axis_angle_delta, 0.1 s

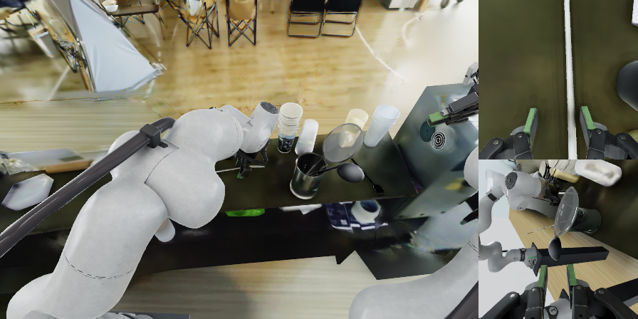R 545 -537 361, -4 88 -48, 28 -45 -85, 28. L 596 37 20, -6 31 -95, 99 17 0, 57. Camera -5 -6 868, 61 4 -79, 4 -100 -2

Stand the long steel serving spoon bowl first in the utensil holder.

right position: 0.0 0.0 0.0; gripper: 2.8
left position: 0.0 -0.1 0.0; rotation: -0.89 0.43 0.15 0.2; gripper: 5.3
